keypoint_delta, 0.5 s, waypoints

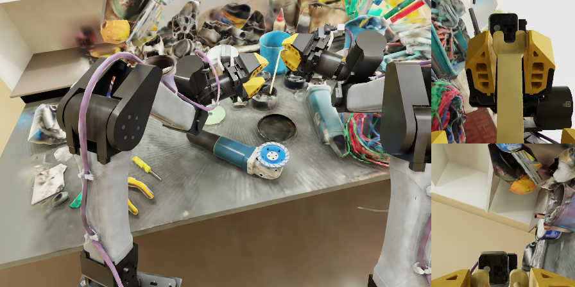R 155 336 599, -83 -14 54, 5 94 32, 30. L 87 362 542, 93 -12 35, 0 -95 -32, 62. Camera 588, -5 75 66, 100 7 0

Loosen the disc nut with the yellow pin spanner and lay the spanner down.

R503494501507521513504464495 L507498505494491498501481500
